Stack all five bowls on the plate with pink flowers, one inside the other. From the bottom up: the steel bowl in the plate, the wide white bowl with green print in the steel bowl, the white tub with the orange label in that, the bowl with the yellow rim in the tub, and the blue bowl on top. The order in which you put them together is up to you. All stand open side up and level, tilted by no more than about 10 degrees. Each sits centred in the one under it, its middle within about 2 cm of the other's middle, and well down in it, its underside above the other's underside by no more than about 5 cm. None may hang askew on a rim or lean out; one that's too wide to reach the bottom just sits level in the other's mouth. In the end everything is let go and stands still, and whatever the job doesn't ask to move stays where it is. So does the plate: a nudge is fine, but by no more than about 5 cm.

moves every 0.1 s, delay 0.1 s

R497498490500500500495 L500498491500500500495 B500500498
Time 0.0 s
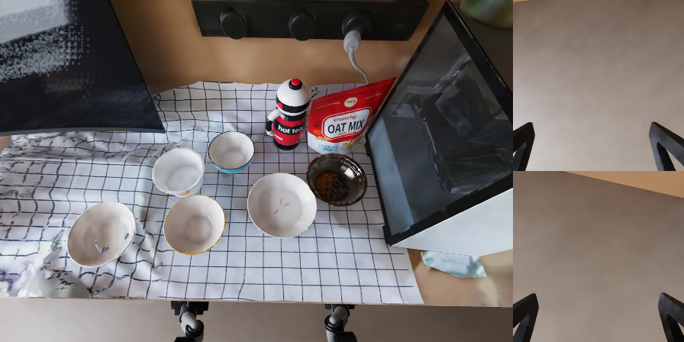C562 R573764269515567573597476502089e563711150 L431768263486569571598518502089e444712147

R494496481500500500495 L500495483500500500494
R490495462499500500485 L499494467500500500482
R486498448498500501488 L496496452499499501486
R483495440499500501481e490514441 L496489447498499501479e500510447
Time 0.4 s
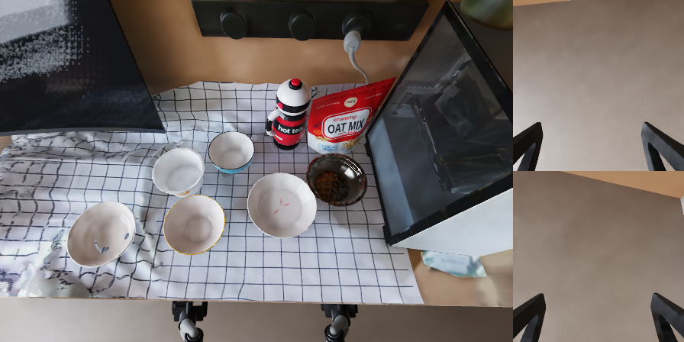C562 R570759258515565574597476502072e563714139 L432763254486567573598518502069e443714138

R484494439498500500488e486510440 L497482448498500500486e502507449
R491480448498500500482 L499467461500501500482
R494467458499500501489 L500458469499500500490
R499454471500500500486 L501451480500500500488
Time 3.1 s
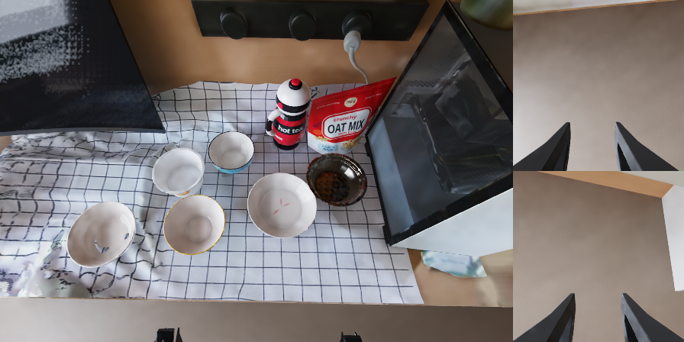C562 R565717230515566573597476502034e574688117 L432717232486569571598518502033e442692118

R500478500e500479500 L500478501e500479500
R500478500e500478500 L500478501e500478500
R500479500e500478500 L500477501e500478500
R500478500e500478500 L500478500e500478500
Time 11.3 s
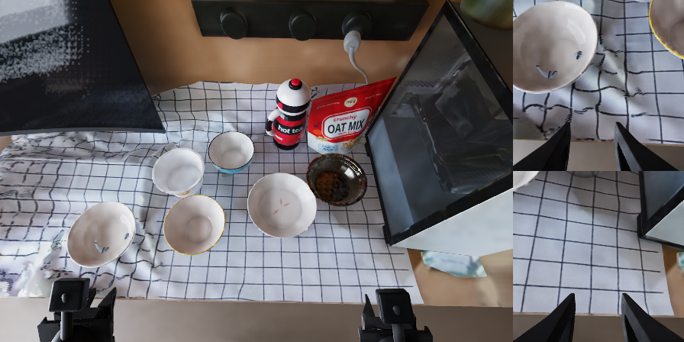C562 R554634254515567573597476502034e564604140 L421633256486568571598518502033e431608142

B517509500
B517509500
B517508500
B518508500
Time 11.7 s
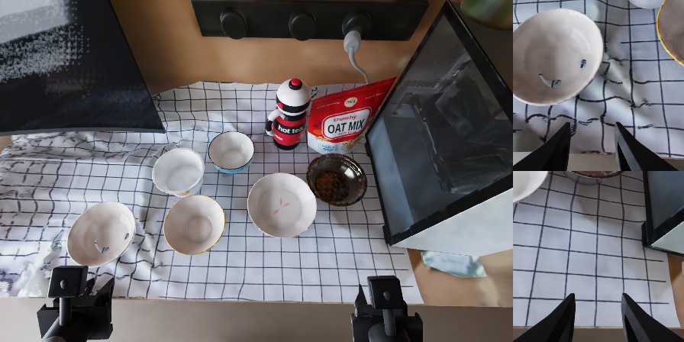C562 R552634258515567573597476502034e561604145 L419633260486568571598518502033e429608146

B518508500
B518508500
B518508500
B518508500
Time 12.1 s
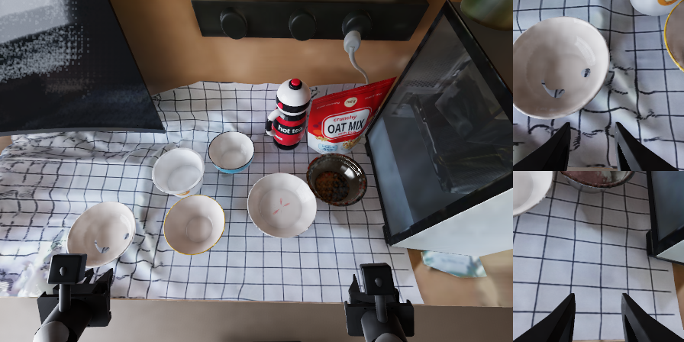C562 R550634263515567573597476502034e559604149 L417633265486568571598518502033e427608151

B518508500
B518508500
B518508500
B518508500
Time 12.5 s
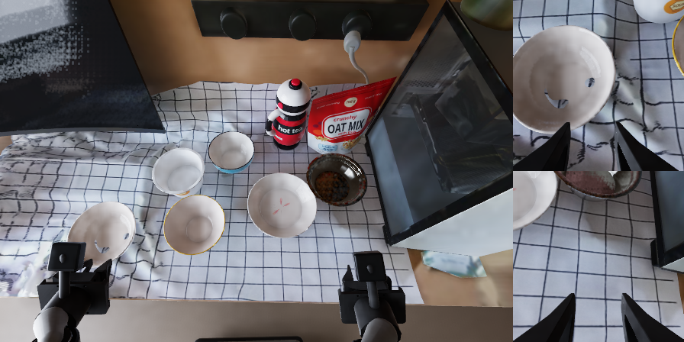C562 R548634267515567573597476502034e557604154 L415633269486568571598518502033e425608155

B518508500
B518509500
B518509500
B518509500
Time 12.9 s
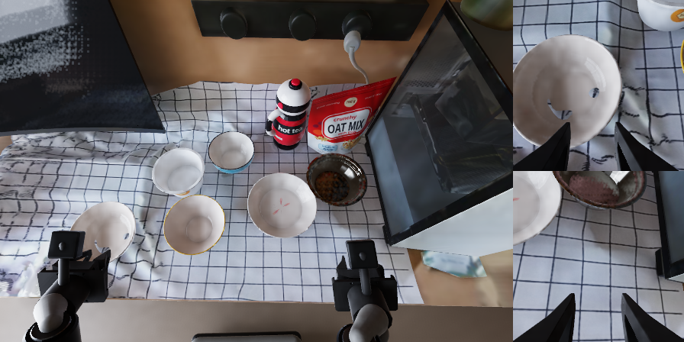C562 R546634272515567573597476502034e555604159 L413633274486568571598518502033e423608160

B517508500
B517508500
B517508500
B518508500
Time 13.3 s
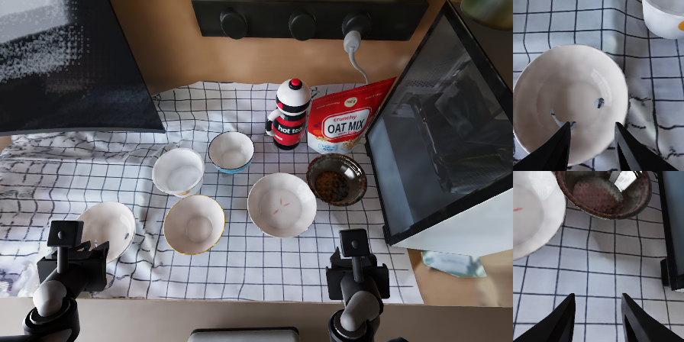C562 R544634276515567573597476502034e553604163 L411633278486568571598518502033e421608165

B518508500
B518508500
B518508500
B518508500
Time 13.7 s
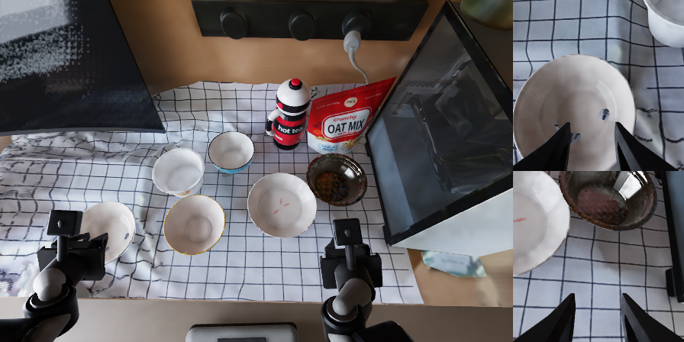C562 R542634281515567573597476502034e551604168 L409633283486568571598518502033e419608169

B518508500
B518508500
B518509500
B518509500
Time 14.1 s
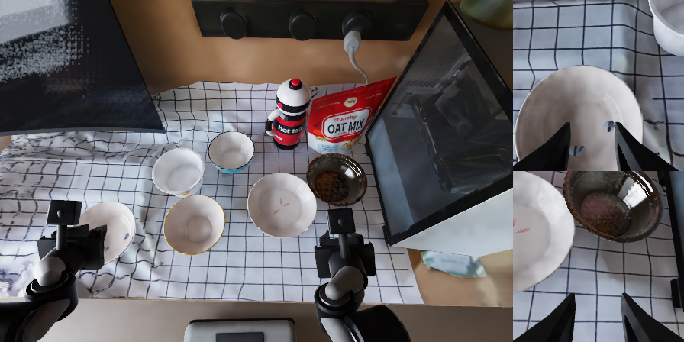C562 R540634285515567573597476502034e549604172 L407633287486568571598518502033e417608173

B513507500
B508504500
hold
hold
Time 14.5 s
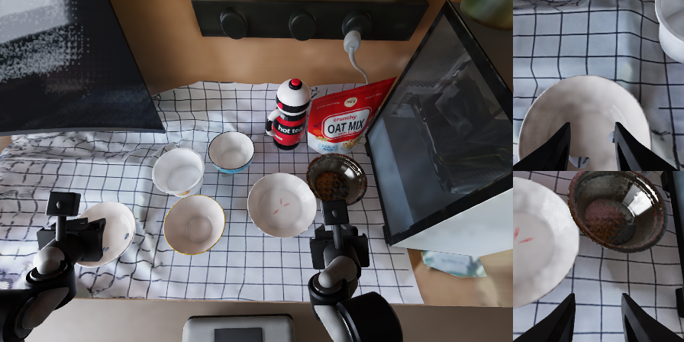C562 R539634288515567573597476502034e549604175 L406633290486568571598518502033e414608176

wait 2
R501500502498496497500 L498500498501506501500
R502501504496492494500 L496500496501512502500
R504503509494485488500 L493502490501521504500
R506506511492481484500e532479520 L495504488501528505500
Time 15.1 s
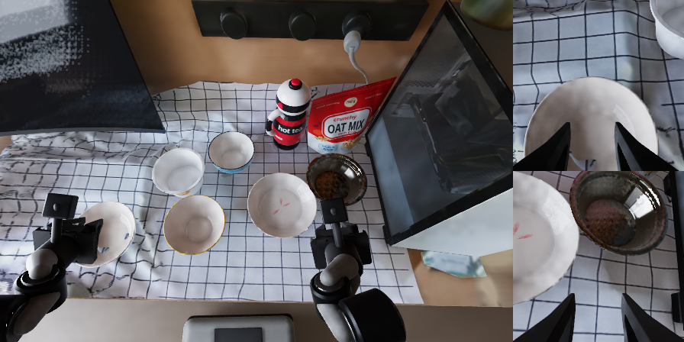C562 R539634289512568572594469513034e555600179 L404633290495566575597521487033e407604171

R509508512490479481500e535473524 L493507485500531507500
R507507512490478481500 L494508483500532506500
R510506513490478479500 L492509482499532506500e467466483
R512504515491478479500 L493510482499532506500e473470490
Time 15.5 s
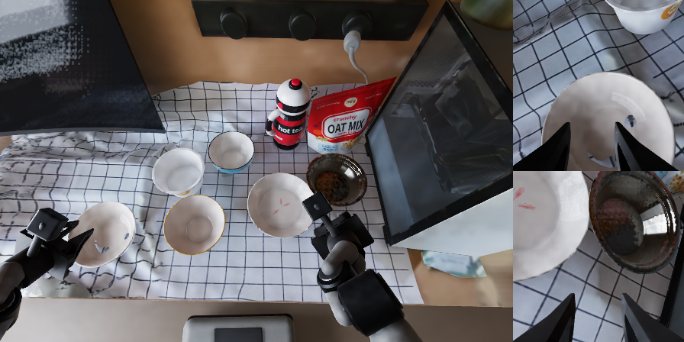C562 R541639293510576565574451546034e568587190 L401633285523564573580531448033e393593163

R512502517492477480500 L492508483500532506500
R514500518492477480500 L491508483500531506500
R513500517492479481500 L490508483500531507500
R511499517493480482500 L490506485501531507500
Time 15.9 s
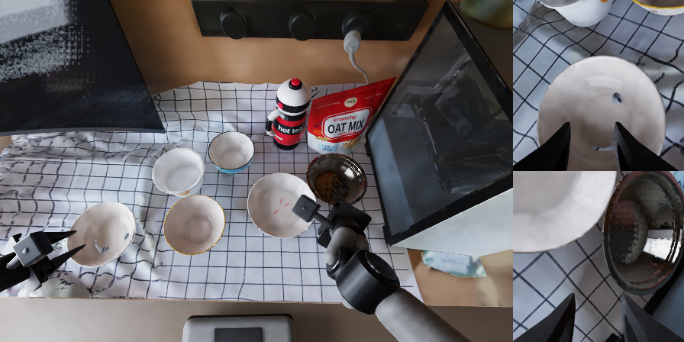C562 R544642297511581557541444572034e576572202 L398636279548566558546537420033e385584163

R508498515495484486500 L488504486501531507500e488491522
R507497511497488489500 L489502488502532507500e487490529
R504498506499494494500 L489503488502532507500
R501500502 L487502488502532508500
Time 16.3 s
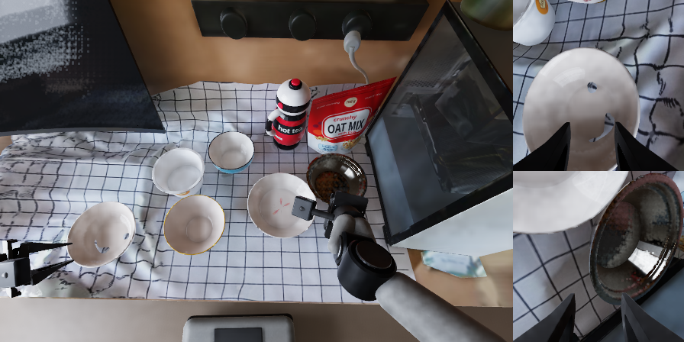C562 R546642302514582556520443579034e576565208 L395639272564569535504542410033e379579173

L486500490502531508500
L486498492503530508500
L488496496503523506500
L491494502503516504500
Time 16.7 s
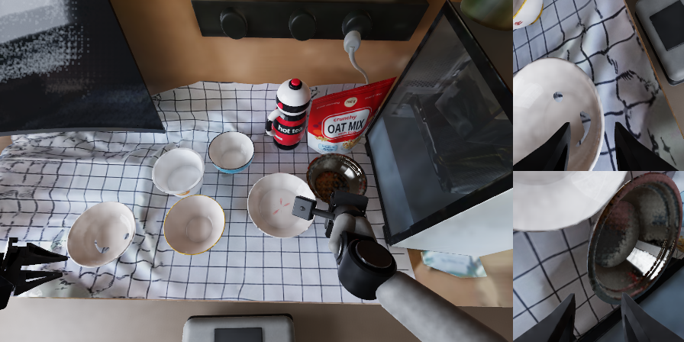C562 R546642302514582555520443580034e576565209 L390640267566574510464543418033e374573188

L497498501501508502500
hold
hold
L500501497
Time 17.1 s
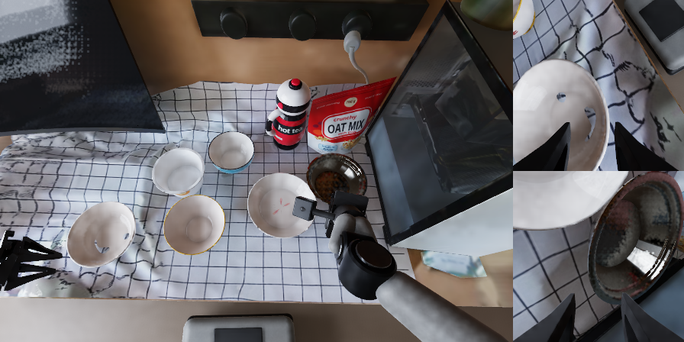C562 R546642302514582555519443580034e576565209 L389639268566575507458544421033e375572193

L500502497
L499501498
hold
hold
hold
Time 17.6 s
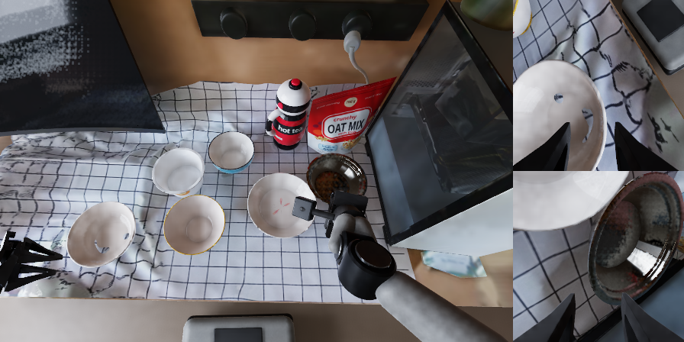C562 R546642302514582555519443580034e576566209 L389639267565575506457544421033e375572193

hold
R501507504
R501516508
R501520509
R499517509
R499513508
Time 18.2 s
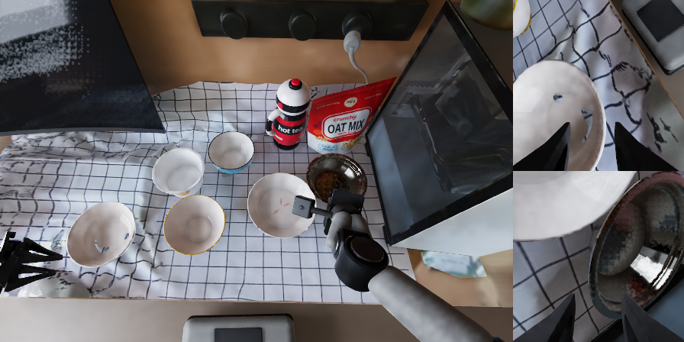C562 R547649305514582555519443580034e573569210 L389639267565575506457544421033e375572193

R500510506
R500506504
R501504504
R502504505
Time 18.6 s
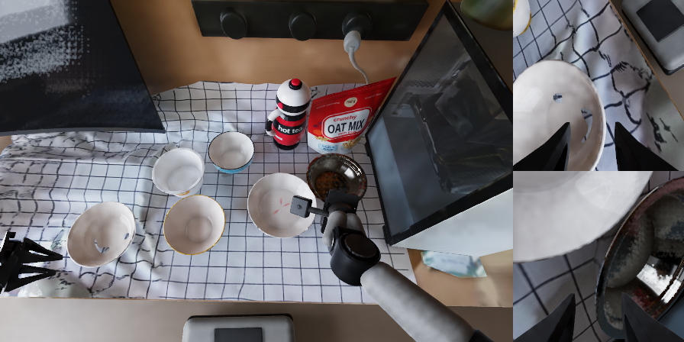C562 R546653307514582555519443580034e571573212 L389639267565575506457543421033e375572193

R503504505
R503503506
R503503506
R503502505
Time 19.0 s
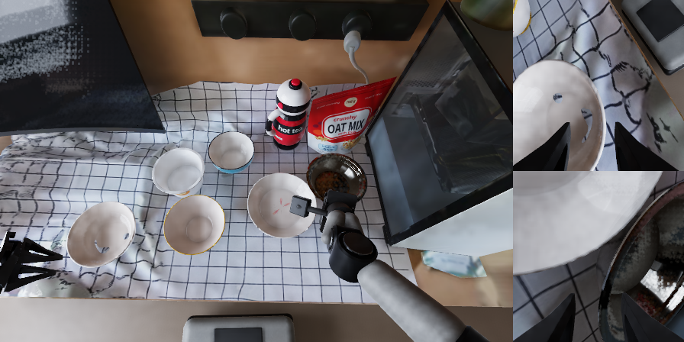C562 R547656308514582555519443580034e570574212 L389639267565575506457543421033e375572193

R502499504500501501466
R502497503500501501466
R503496502501501500481
hold
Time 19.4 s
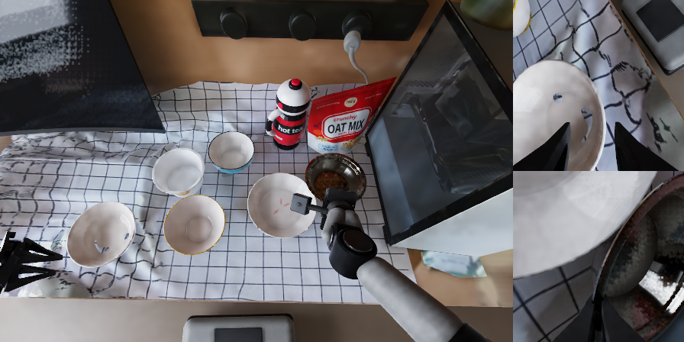C562 R547655310514582556519443580004e569575213 L389639267565575506457543421033e375572193

hold
hold
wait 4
R500491499
R500482497
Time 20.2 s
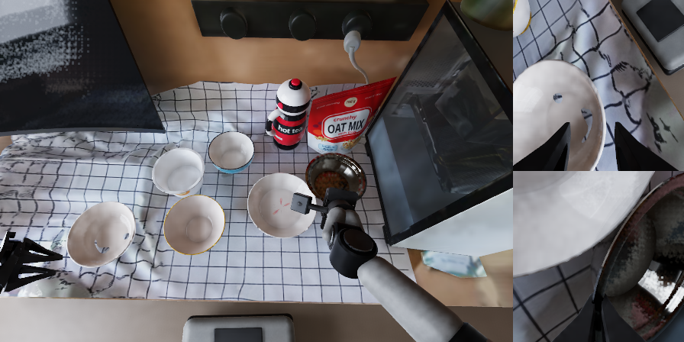C562 R547655309514582555519443580004e571573212 L389639267565575506457543421033e375572193

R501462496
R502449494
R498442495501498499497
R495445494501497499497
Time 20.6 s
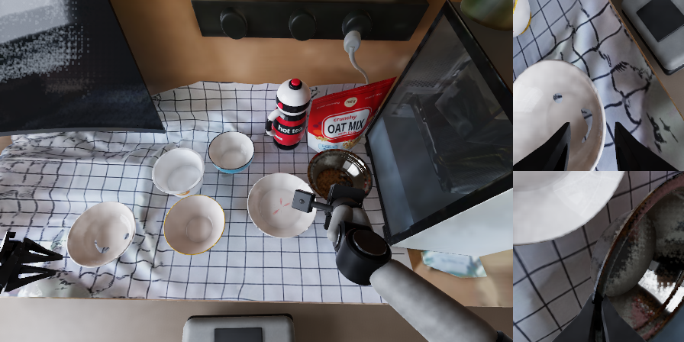C562 R546639306513583555519444580004e575565211 L389639267565575506457543421033e375572193

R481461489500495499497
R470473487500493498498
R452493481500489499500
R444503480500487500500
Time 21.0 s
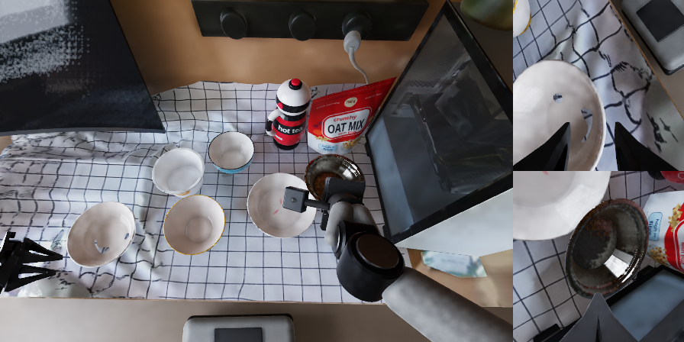C562 R535629300509582556511443582000e577558211 L389639267565575506457543421033e375572193

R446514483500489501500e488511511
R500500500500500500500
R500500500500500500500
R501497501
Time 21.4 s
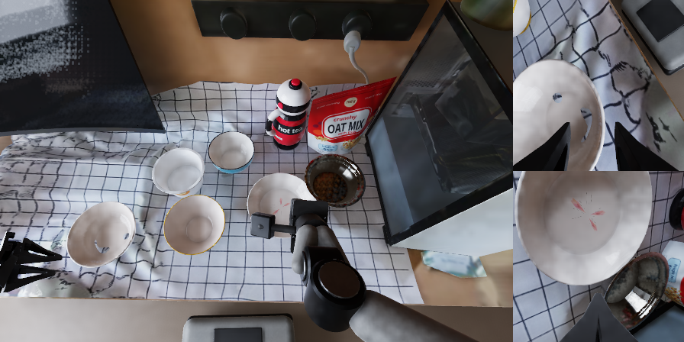C562 R527631297505583556506444582000e575560212 L389639267565575506457543421033e375572193

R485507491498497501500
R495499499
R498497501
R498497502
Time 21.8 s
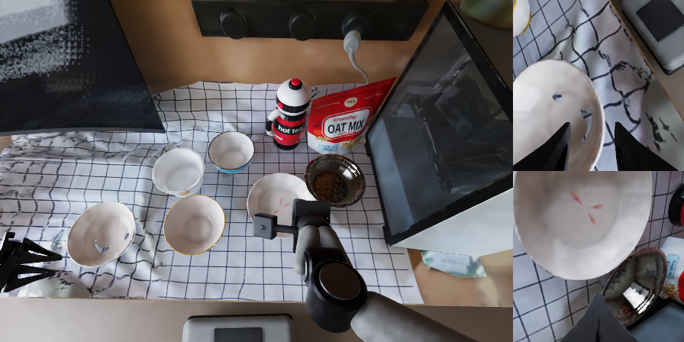C562 R523634294503584554504446584000e576560212 L389639267565575506457543421033e375572193

R505500504501501500514
R512503506501503500508
R526510510501506500515
R534519509500508500508
R538522507500509499518
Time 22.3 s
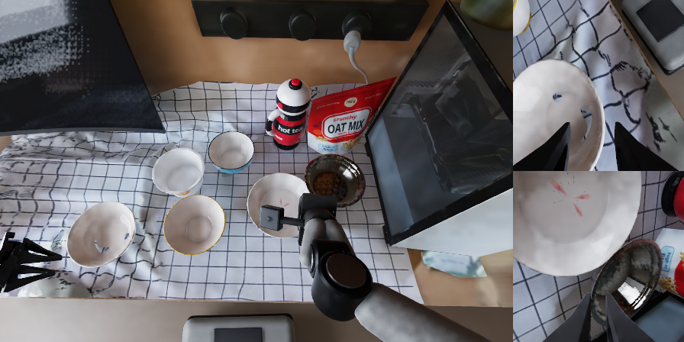C562 R531636299506582556510443582016e576562212 L389639267565575506457543421033e375572193

R537521507500509499513
R528516506500507500512
R518512505500505500506
R505506502
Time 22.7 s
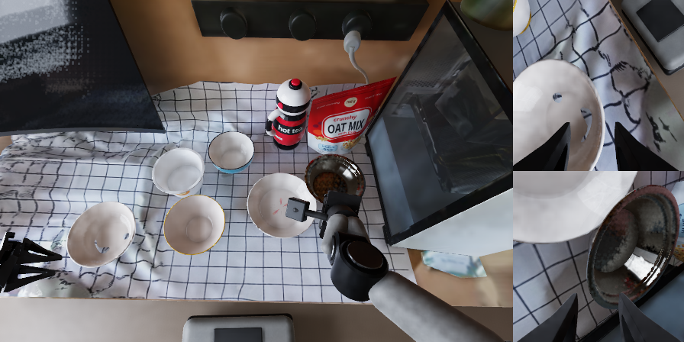C562 R543642302514582555518443580033e576564210 L389639267565575506457543421033e375572193

R500503500
hold
hold
R501510504
R502518507
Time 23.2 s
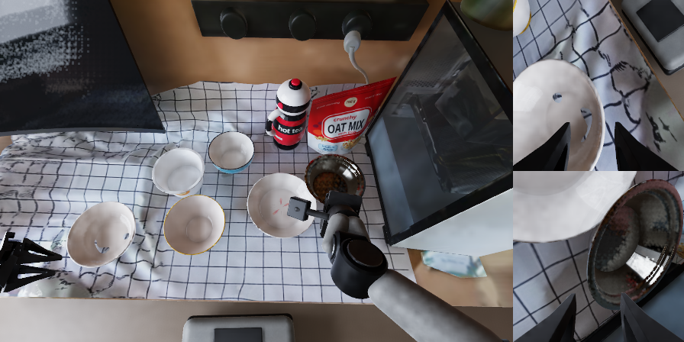C562 R544644303514582555519443580033e575566211 L389639267565575506457543421033e375572193

R504522508
R501517509
R501512510
R501510508
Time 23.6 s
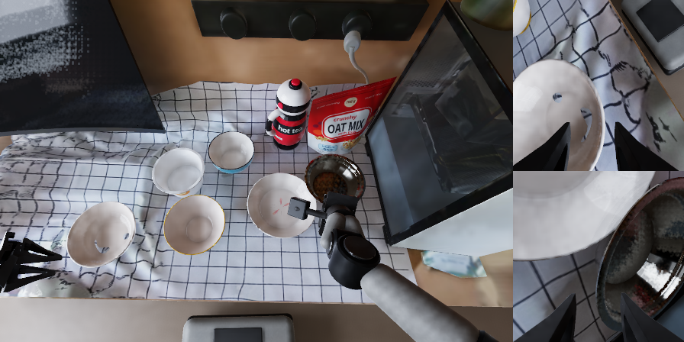C562 R545652305513583555519444580033e572570212 L389639267565575506457543421033e375572193

R501506505
R502504504
R501504505
R502506505
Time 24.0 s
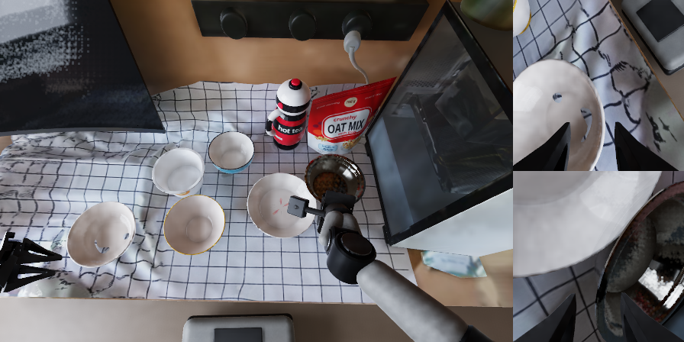C562 R545654307513583555519444580033e570573213 L389639267565575506457543421033e375572193

R501506505
R501505505
R501503504
R501501503501499500467
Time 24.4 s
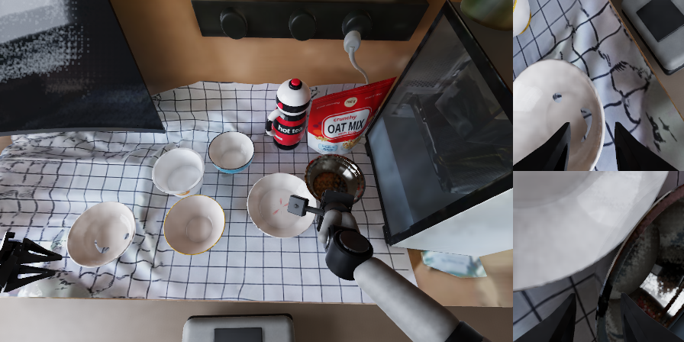C562 R545657309513583555519444580033e569574213 L389639267565575506457543421033e375572193

R501499502501499500467
R502500501500500500482
hold
R501501499
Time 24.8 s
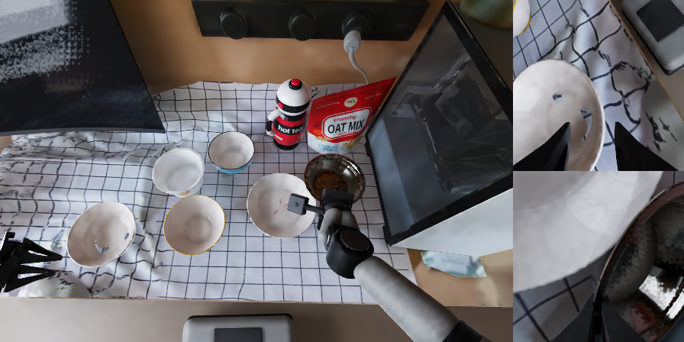C562 R545656310513582556519443580004e569574213 L389639267565575506457543421033e375572193

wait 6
R500492497
R501483496
R501463495
R500448494
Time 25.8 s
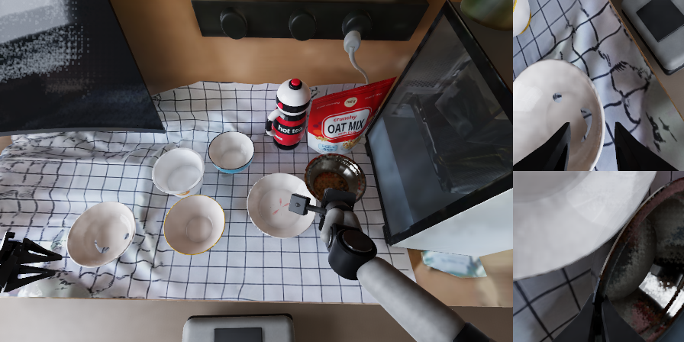C562 R546652307513583554520444581004e572570213 L389639267565575506457543421033e375572193

R496440496502498499497
R494440496502498498497
R480456490501495499497
R467470486501492500497
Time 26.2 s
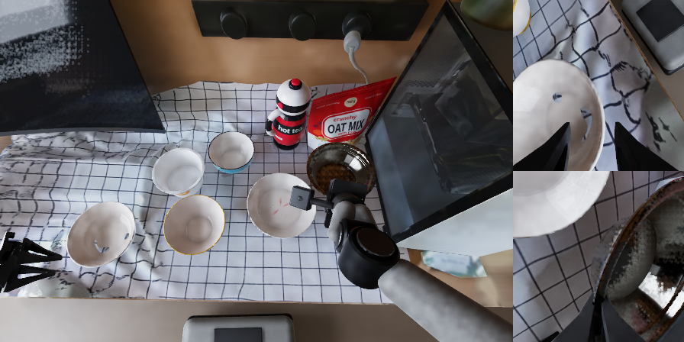C562 R542632304511582556516443581004e576560212 L389639267565575506457543421033e375572193

R452487482500490500497
R446495483501488499497
R446506487502488501497
R449512490503490501497
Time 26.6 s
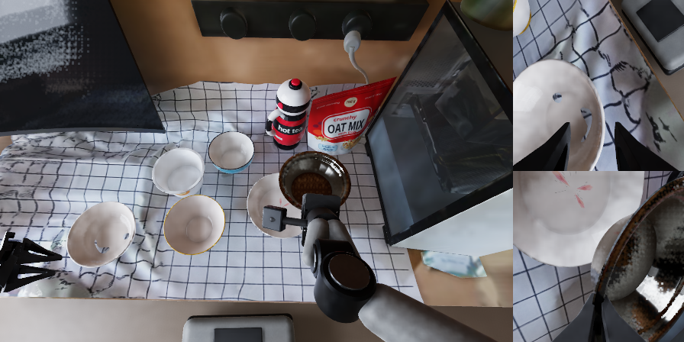C562 R523634294503584555503445583004e575560213 L389639267565575506457543421033e375572193

R465512495503493500497e488512511
R477510496501496501497e491506509
R490496506503498501497
R495490508503499500497
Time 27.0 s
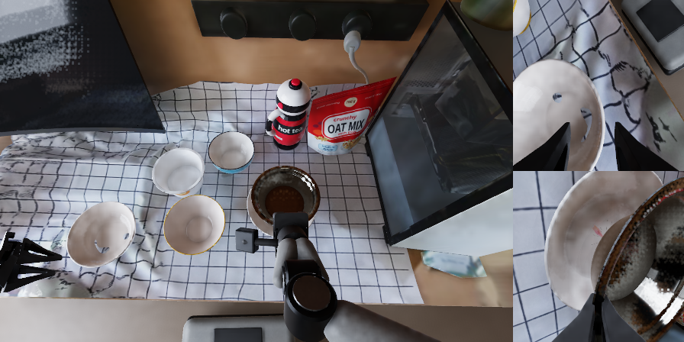C562 R513641291499583555498445583004e572565215 L389639267565575506457543421033e375572193

R496491505
R497492504
R498494502
R498494502
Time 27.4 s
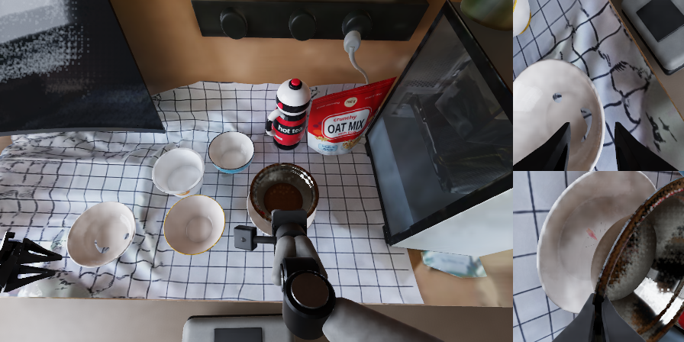C562 R513640292499583556498444583004e571565215 L389639267565575506457543421033e375572193

R498494502
R499496502
R499497501
R499498500
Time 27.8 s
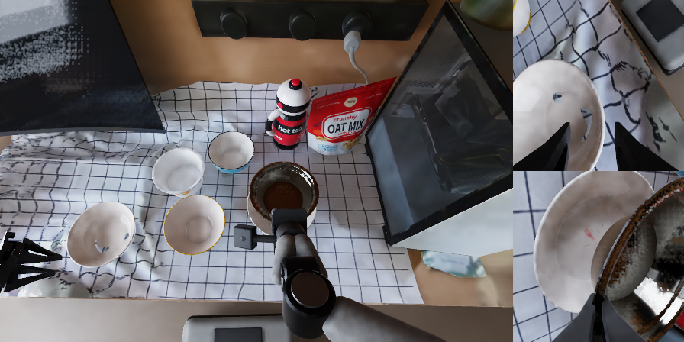C562 R513639292499583556497444583004e571566215 L389639267565575506457543421033e375573193

R499498500
R499498500
R499498500
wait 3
R499511500501500502497 L502509501
R498523498501500503497 L504519502
R499522496 L505515501
R501520495 L506513503
R500515501 L503513506
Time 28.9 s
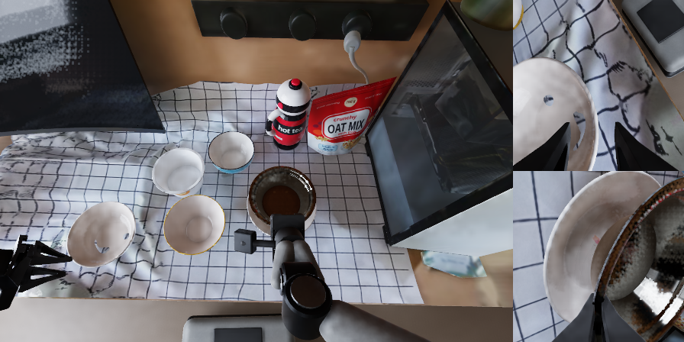C562 R512645291497582557499443582004e570569214 L390646267565575506457543420033e378578196

R500515502 L504515506
R501515498499500501497 L506513504
R501510500 L504508503
R501507501 L502505504
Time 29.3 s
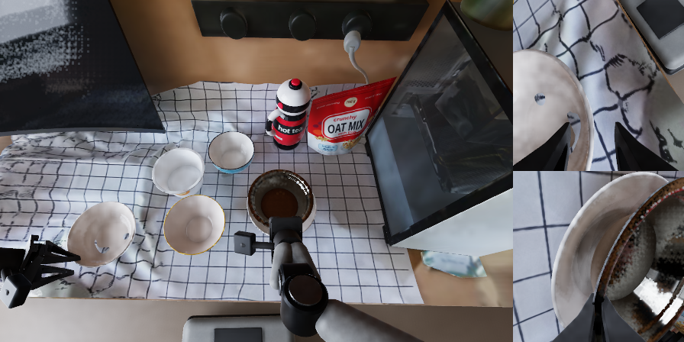C562 R511650291496582557499443582004e569572214 L391652269566575506458543420033e382581200

R502507501 L502505504
R502507500 L502506504
R502507500 L502505504
R501507501 L502505504e503499506
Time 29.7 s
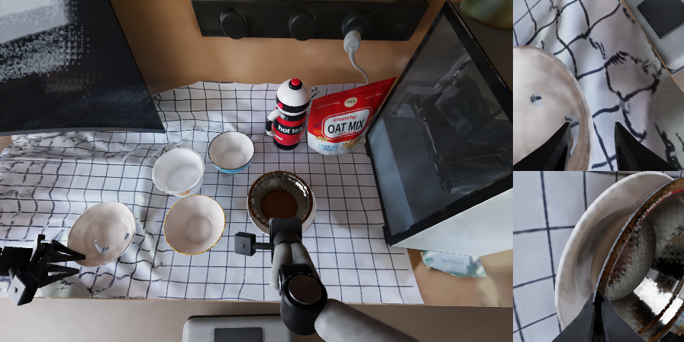C562 R511652291496582557499443582004e568573214 L392655269566575505458543420033e384582203

R501506501 L502503504e502498505
R502504501 L501500504501500500466
R502502501 L502499503501500500466
R502501502 L501498502501499500481
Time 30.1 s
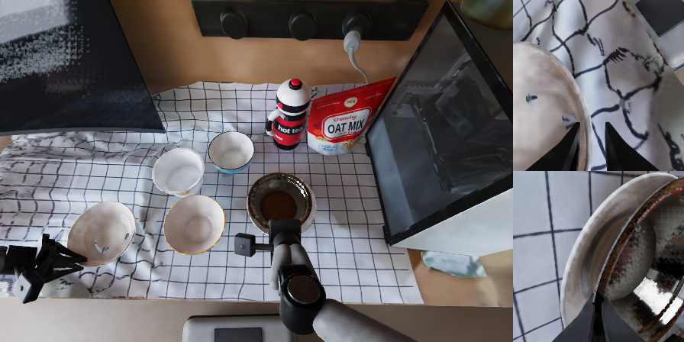C562 R511653291496582557499443582004e568574214 L392656270565576505457542420005e385582205

R502501501 L500498501501500500495
R502501501 L500498501501500500495
R502501501 L499498501500499500495
L499498501
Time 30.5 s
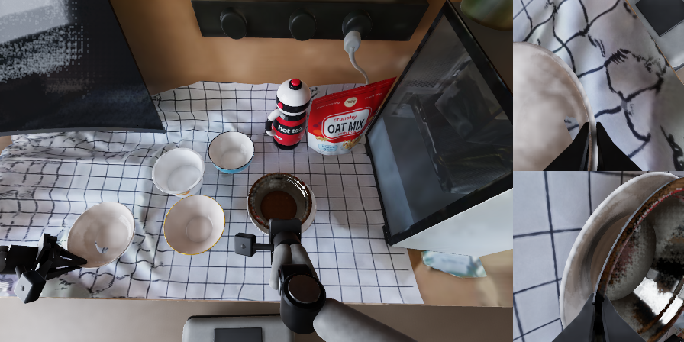C562 R511653292496582557499443582004e568574213 L393656270565576505456542421005e385582205

hold
hold
hold
R500499500500500500514
R500499500500500500514
